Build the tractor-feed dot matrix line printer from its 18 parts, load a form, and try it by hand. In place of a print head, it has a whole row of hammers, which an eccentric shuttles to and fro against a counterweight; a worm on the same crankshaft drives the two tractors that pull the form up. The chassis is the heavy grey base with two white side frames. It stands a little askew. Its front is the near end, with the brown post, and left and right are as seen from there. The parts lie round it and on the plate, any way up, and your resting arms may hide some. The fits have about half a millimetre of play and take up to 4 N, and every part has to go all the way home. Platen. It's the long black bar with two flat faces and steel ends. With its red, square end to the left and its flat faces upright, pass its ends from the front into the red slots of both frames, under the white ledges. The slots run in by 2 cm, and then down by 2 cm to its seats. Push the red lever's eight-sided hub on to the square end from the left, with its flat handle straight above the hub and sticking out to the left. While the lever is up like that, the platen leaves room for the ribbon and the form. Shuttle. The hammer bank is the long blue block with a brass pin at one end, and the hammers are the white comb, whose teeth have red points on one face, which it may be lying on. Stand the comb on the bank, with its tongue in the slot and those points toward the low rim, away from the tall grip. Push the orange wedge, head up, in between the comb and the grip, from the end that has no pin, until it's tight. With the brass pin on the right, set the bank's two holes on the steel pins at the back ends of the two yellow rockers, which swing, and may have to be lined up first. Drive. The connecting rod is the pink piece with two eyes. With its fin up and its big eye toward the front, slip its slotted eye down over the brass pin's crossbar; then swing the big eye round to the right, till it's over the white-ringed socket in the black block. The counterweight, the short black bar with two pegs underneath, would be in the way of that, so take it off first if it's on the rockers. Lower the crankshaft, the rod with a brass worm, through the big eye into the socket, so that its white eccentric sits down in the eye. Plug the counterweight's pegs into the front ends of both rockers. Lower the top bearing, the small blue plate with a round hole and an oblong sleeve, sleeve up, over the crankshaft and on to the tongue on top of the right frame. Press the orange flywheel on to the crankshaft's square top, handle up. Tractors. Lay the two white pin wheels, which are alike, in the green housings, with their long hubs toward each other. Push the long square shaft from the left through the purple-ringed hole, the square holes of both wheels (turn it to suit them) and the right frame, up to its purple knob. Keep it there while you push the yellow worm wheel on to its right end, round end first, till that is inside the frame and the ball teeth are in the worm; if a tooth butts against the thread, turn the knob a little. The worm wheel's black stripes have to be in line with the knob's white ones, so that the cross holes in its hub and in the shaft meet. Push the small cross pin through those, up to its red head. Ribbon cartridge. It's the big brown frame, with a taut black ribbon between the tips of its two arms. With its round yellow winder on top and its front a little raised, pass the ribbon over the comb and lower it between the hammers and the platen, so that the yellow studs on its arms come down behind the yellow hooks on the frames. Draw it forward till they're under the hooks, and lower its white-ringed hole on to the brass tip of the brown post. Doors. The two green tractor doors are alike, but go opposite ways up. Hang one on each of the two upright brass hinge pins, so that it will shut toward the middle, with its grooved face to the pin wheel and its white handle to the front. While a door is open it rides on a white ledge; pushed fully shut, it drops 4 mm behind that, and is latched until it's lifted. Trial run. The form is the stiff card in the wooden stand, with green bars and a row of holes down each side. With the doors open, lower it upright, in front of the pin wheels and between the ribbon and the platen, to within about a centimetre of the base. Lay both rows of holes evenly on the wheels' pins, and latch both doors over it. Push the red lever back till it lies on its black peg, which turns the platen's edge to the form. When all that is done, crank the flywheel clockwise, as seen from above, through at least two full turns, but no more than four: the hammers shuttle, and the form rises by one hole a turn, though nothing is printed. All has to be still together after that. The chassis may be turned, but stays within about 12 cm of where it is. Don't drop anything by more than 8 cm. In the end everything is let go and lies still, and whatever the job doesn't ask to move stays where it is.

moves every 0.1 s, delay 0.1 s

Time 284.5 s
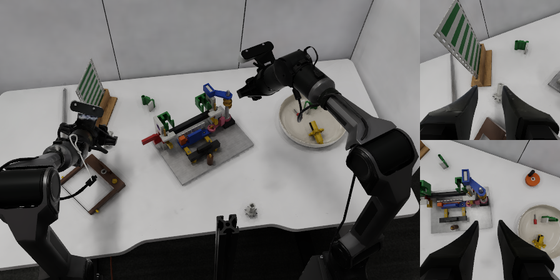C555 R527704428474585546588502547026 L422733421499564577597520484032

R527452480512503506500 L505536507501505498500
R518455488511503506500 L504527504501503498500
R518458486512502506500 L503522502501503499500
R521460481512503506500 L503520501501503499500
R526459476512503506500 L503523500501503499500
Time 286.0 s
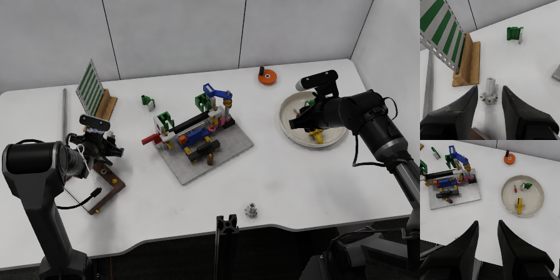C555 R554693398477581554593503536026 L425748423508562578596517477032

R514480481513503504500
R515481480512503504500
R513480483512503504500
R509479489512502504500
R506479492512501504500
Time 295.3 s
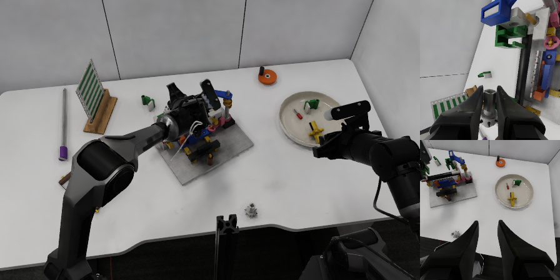C555 R563691383477572565595503531026 L477726432475570567544570443016

L497507499
L497503500
L496501500
L496500500
L496500500
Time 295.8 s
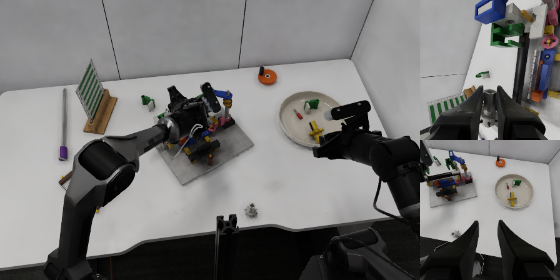C555 R563691383477572565595503531026 L477728432475570567544570443016

L496500500
L497500500
L497499500
L498499500
hold
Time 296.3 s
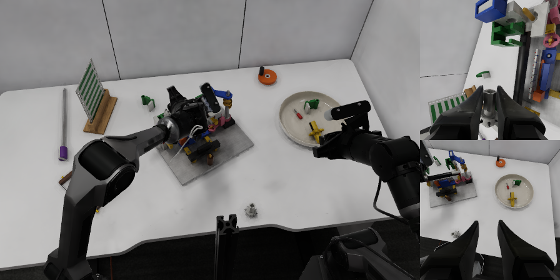C555 R563691383477572565595503531026 L477728432474569567543570444016

L497502500499500499490
L496505500498501498490
L496505500
L499502500
hold
L499497501
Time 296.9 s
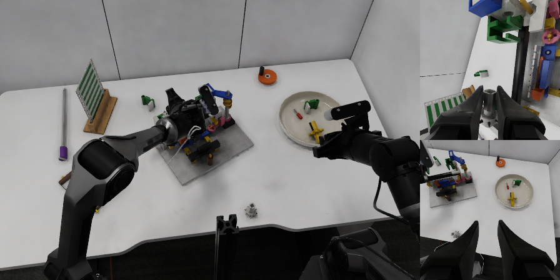C555 R563691383477572565595503531026 L476730432475571566543570442016

L500497500
L500497500
L500498500
hold
hold
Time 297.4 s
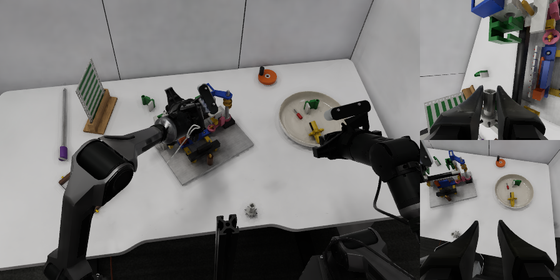C555 R563691383477572565595503531026 L476730432476571566544569442016

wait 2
L502501499
L504503499
L504503499
L504503499
L504504499
L504506499
L503507499
L501507500
L500506500
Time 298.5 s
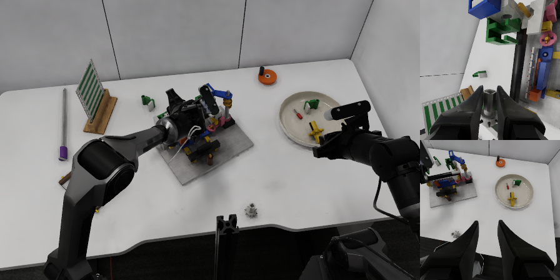C555 R563691383477572565595503531026 L477730431476571566545568442016

L501507501
L500506501
L500504500
L500503500
L500502500
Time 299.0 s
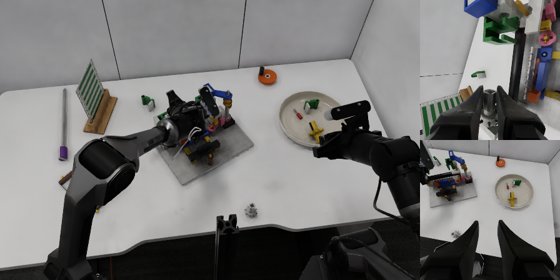C555 R563691383477572565595503531026 L477732431476571566545568443016

L500502501
L500502500
hold
hold
hold
hold
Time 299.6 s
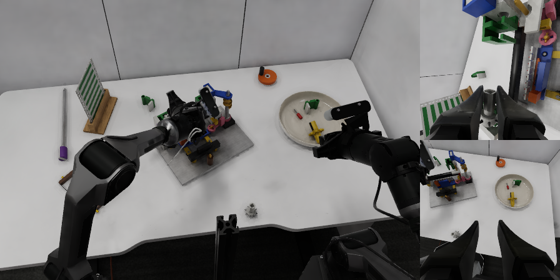C555 R563691383477572565595503531026 L477732432476571566544569442016

L499504501
L498507501
L498508501
L498511501
L498512501
L499512500
L499508500
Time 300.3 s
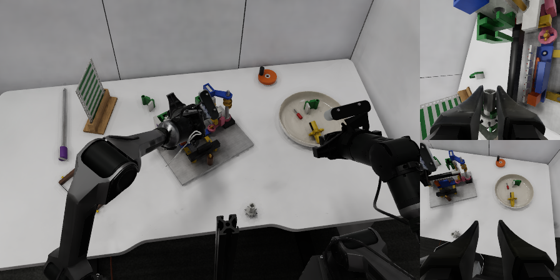C555 R563691383477572565595503531026 L477735432476571567543569442016

L499504501
L499502500
hold
hold
R508496502501503500500
R515492504502506500500 L499500500
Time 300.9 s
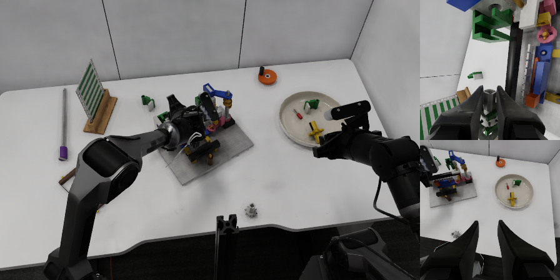C555 R563691383477572565595503531026 L477737432476571566543569442016

R525485506504510499500 L499500500500500500514
R530480507505512499500 L499500500500500500509
R534476506507513497500 L503492491500501500506
R534473506509513496500 L507482483
R535470507511512494500 L503468483500499499500
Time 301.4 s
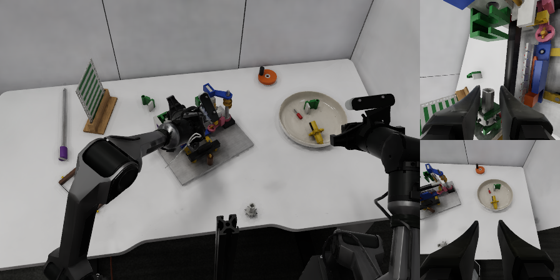C555 R577684386492567574599498512026 L477737431476571566543569442025

R536468507513512493500 L496457487500497498500
R534464510515510491500 L478453489499493496500
R531462513517507490500 L466452490499490493500
R525462521520504493506 L458455487499488491500
R523463527523501495506 L452460485499487490500
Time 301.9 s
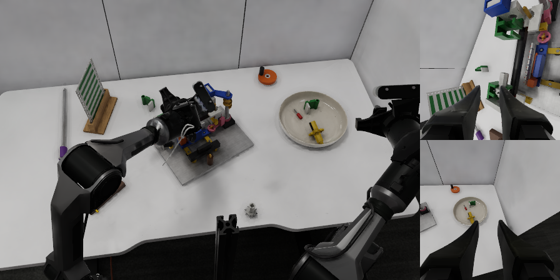C555 R590672389512554584599487494026 L475723426478572565550566444025

R512470531522498500500 L456467482498488491500
R504479532519496505500 L460471481498489491500
R500489528515496508500 L468476483498491492500
R492498528511495511500 L470478481499492492500
R486504529509493513500 L469478479499491491500
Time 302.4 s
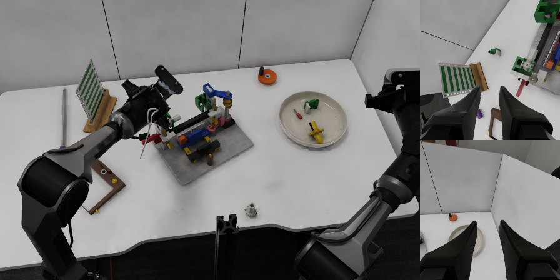C555 R594660400510528595599488493031 L457709421477576561568557454025

R485507526507494513500 L472480480499492492500
R481512524505494515500 L472480477500492492500
R476516524503493516500 L471480474500492491500
R477517521501494515500 L474482476500493492500
R474520518499495514500 L476482474500493491500
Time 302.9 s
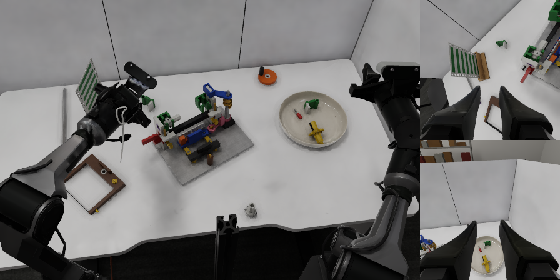C555 R585663411494519598600507504031 L445700412480579559581547465025

R471523516497494514500 L476483472500493490500
R472523514496495513500 L478485473500494491500
R470525511495495512500 L479485471501494490500
R468527509494495511500 L480485469501494490500
R469527507494495511500 L482486469501494490500
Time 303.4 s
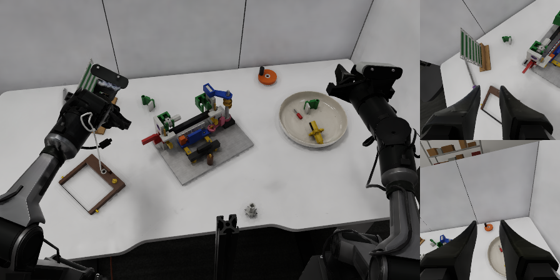C555 R574669416484520597597521512031 L437694403485580558589536474025

R468528504493495510500 L484487467502494490500
R467529501492495508500 L486488465503495489500
R467529500492495507500 L487489466503495490500
R467530497492496506500 L490490465503495490500
R467532494492495504500 L492492464504496489500
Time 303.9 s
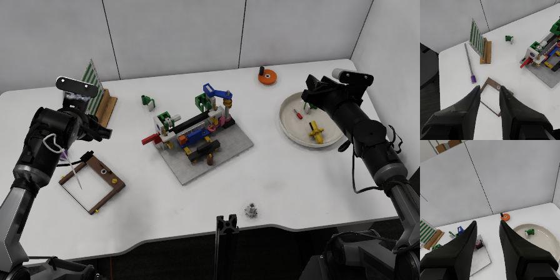C555 R558681417472526592592535518031 L429688389491579561597521486025

R468531492491495504500 L493493464504496489500
R469531490491495503500 L496496465505497490500
R469532487491496503500 L499498466505497490500
R469532486491496502500 L501499467505497490500
R471533483491496501500 L502506475504499493500
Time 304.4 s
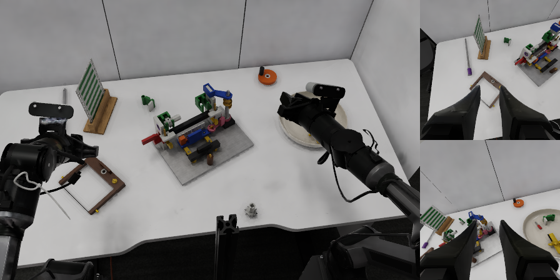C555 R544691412463533587589540523031 L426686375498574567600506495025

R472533481491496500500 L503513482503500495500
R474533479491496499500 L503516488503501497500
R476533477492496498500 L502510495503501498500
R477534475492496497500 L502501499503501500500
R478533474492496496500 L502496500
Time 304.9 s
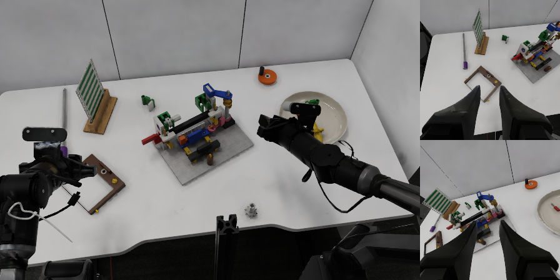C555 R533701404457541581587542525031 L426691368502573569600500498025

R481533472493496495500 L501495500
R484533470494496494500 L500496500
R486533470494496494500 L500496501
R489533468495496493500 L500497501
R492533467496496492500 L500498501
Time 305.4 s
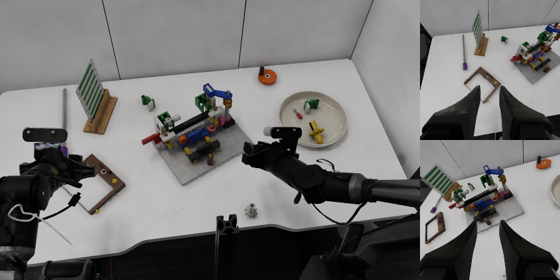C555 R523714391454550573587539529031 L427690368502571570600500497025

R494532467498496491500
R498531466500495490500
R501530465501494489500
R504528468502495489500
R508526468506494489500
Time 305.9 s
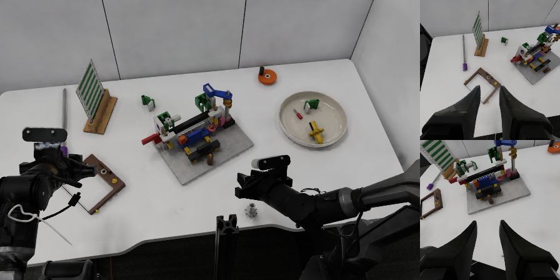C555 R520724376453556568588529538031 L427690368502571570600500497025

R511526467509493488500
R512521475508495490500
R515520479512495491500
R517521480516494492500
R515515487512496495500
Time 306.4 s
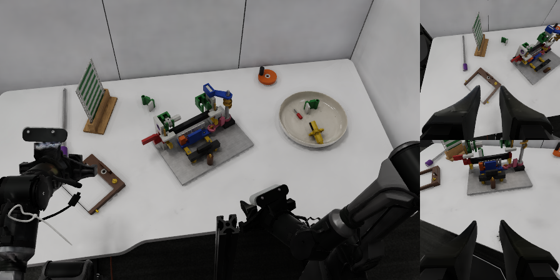C555 R523733364452554570586511550031 L427690368502571570600500497025

R514516498508501497500
R513519504505504497500
R513521506503505497500
R510516504502503498500
R509513505502503498500
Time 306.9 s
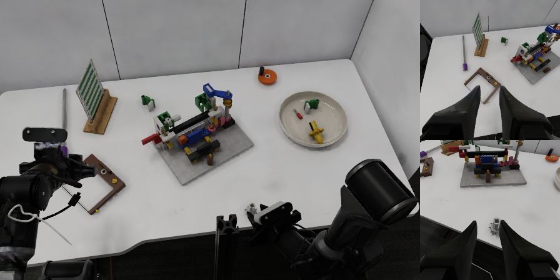C555 R527740362455550574587503550031 L427690368502571570600500497025

R509511505501503498500
R508510505501503498500
R509509506501503498500
R509509506501503497500
R510509506500503497500
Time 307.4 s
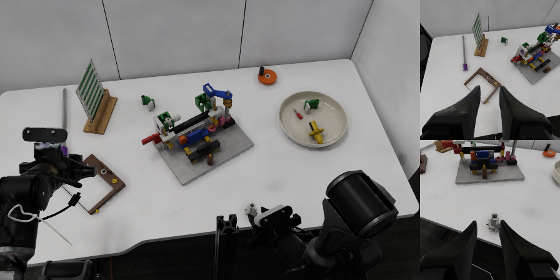C555 R528744362458550576588503547031 L427690368502571570600500497025

R510509506500503497500
R509507505500502497500
R508506504500501497500
R507504503500501497500
R507504503500501497500
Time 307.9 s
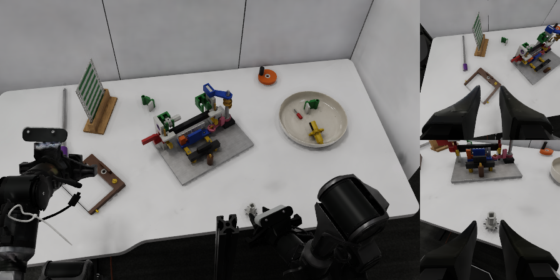C555 R529746363460550577589503545031 L427690368502571570600500497025

R507504503500500497500
R507504503
R506503503
R503502502
hold
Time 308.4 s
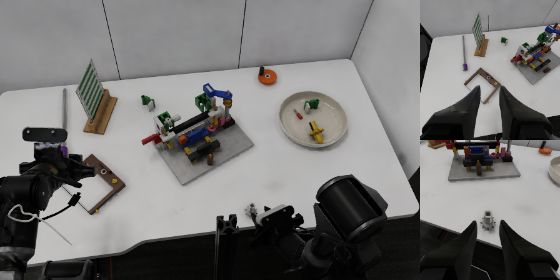C555 R530747364461551577590501545031 L427690368502571570600500497025

hold
hold
hold
R498503504
R495507508
R492509510500499501500
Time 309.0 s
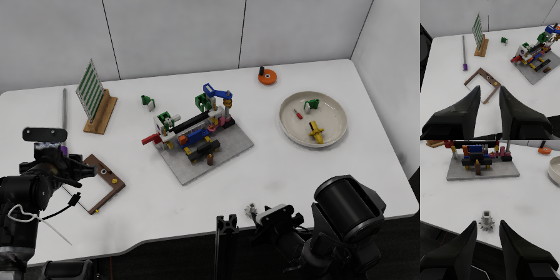C555 R531747365462551577590500544031 L427690368502571570600500497025

R490509510
R491505507
R492502507
R492501507
R492500508
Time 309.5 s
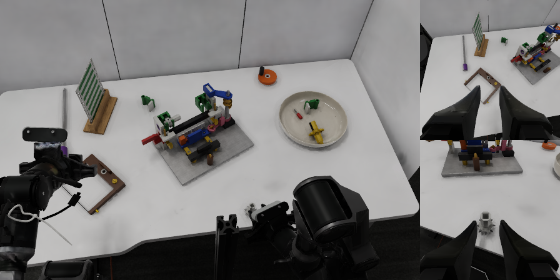C555 R529752368462553576589500545031 L427690368502571570600500497025

R491500507
R490500507501499503500
R490500507501499503500
R490499506501499503500
R490498503501499503500
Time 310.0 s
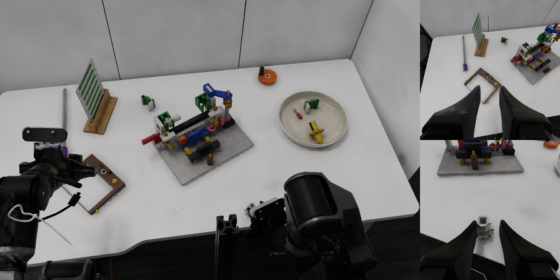C555 R529754371462553576589499545031 L427690368502571570600500497025

R491497502502499503500
R492496501502500503500
R492495501502500503500
R493495501501500503500
R493495500501500503500
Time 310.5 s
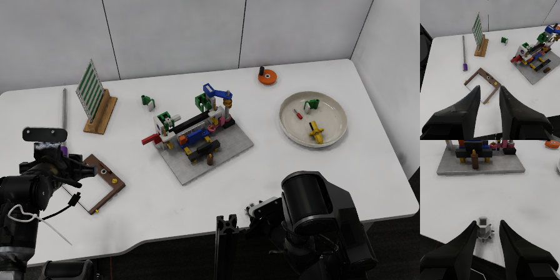C555 R528754372462553576589499546031 L427690368502571570600500497025

R494496501501500503500
R495496500
R497497500
hold
hold
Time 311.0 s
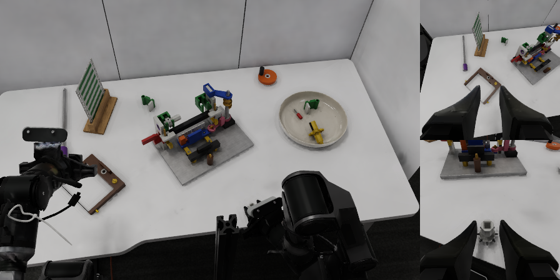C555 R526754372461552576589500546031 L427690368502571570600500497025

hold
R500500500500500500468
R501500500500500500468
R501500500500500500482
R500500500500500500485
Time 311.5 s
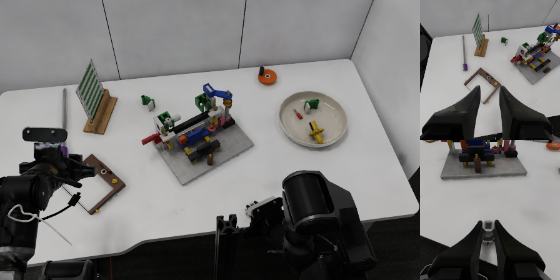C555 R526754372461552576589501546015 L427690368502571570600500497025

R500500500500500500485
R500500500500500500485
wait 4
R500492500
R499484499
R492473499503498500490
R487467499506496500490
R481456500509495501490
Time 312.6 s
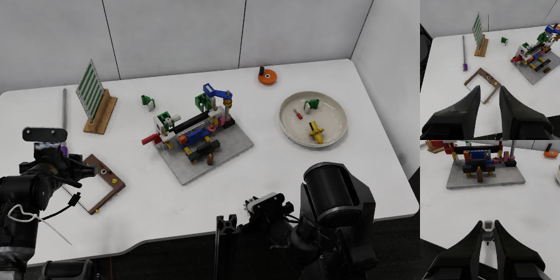C555 R524746372458548577589502546015 L427690368502571570600500497025

R480447500510495501490
R484440500510495501490
R488437500510495501490
R492436500508495501490
R494434499507494502490
